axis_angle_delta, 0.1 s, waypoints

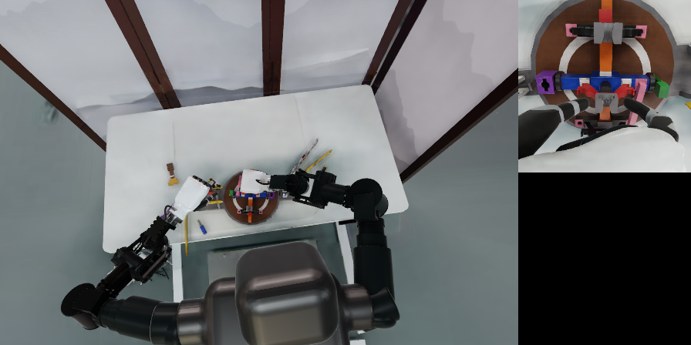R 407 39 102, 1 1 -100, 9 100 1, 35, tips -31 128 185, -36 177 193, -34 130 137, -57 133 135, -75 133 133. L 377 144 237, 17 -73 -66, 57 -47 67, 22, tips 47 129 181, 53 168 189, 48 129 136, 70 130 131, 89 132 128. Camera 40 19 1244, 36 -2 -93, -8 -100 -2

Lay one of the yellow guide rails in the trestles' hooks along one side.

right position: 0.2 0.0 0.5; rotation: 0.18 -0.36 -0.91 0.4; gripper: 4.0; thumb: 0.0 0.0 0.0; index: 0.0 0.0 0.0
left position: -0.3 0.5 -0.1; rotation: -0.74 -0.64 -0.21 0.3; gripper: 1.9; thumb: 0.0 -0.1 0.0; index: 0.0 0.0 0.0; ring: 0.0 0.0 0.0
